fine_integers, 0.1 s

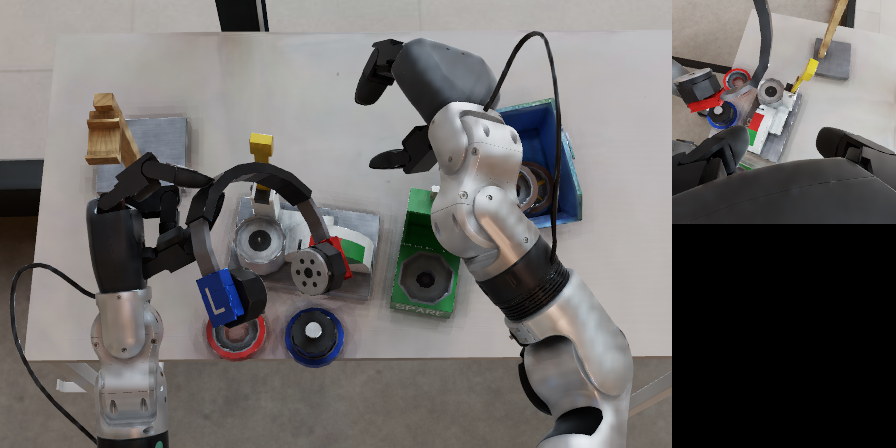R 413 -43 241, -9 62 -78, 98 18 4, 50, tips -27 57 130, -29 117 127, -56 47 56. L 345 97 274, 36 -91 22, 74 42 52, 9, tips 9 70 123, 6 82 127, 44 34 51. Camera 39 1 1029, 34 -1 -94, -3 -100 0
41298,-4316,24133,-16324,-19890,-6199,5005,-2696,5671,12967,-2901,11661,12696,-5629,4717,5602,34530,9746,27412,10551,8686,-5287,925,929,6988,12255,639,8245,12656,4392,3418,5147

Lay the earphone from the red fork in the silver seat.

41284,-1292,26916,-15483,-18555,-7234,4185,-2663,5866,12956,-2854,11486,12686,-5628,4717,5600,36274,6436,30150,10260,8354,-3756,0,914,7077,12224,644,8264,12664,4392,3418,5147
